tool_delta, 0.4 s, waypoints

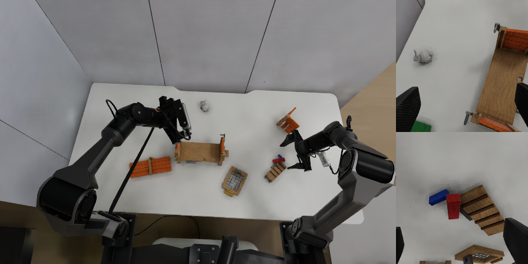R 369 910 310, -42 91 -5, 15 2 -99, 91. L -46 732 375, 58 76 30, 31 14 -94, 91. Camera 968, 1 91 42, 100 -1 0

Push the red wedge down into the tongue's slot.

R507499501501502501501 L500500500500500500501
